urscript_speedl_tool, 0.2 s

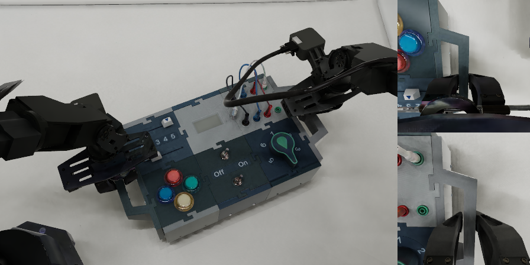R 211 651 382, -8 98 16, 92 1 40, 14. L -140 648 238, -1 100 -1, -92 -1 -40, 14. Camera 741, 0 89 46, 100 0 0

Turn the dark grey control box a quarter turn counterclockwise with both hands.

speedl(in_tool([0.061, 0.007, 0.010, 0.09, 0.00, -0.38]), a=5) # right
rq_move(255) # right
speedl(in_tool([0.091, -0.011, -0.001, -0.02, 0.01, -0.39]), a=5) # left
rq_move(255) # left
